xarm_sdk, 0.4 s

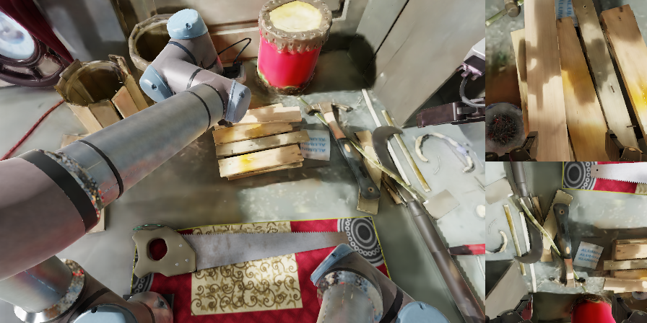R 361 -336 403, 46 4 -89, -10 99 -1, 88. L 567 73 153, -2 -22 -97, -100 5 1, 75. Camera 93 21 779, 44 2 -90, -1 -100 -2
right.set_servo_cartesian([361.4, -335.9, 403.5, -179.6, 27.5, -174.0])
right.set_gripper_position(850)
left.set_servo_cartesian([567.1, 73.4, 153.1, 179.6, -13.0, -92.9])
left.set_gripper_position(723)

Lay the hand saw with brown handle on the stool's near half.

right.set_servo_cartesian([306.9, -263.9, 294.5, -177.6, 16.7, -143.9])
left.set_servo_cartesian([435.4, 157.3, 133.2, 179.3, -16.9, -118.6])
left.set_gripper_position(627)
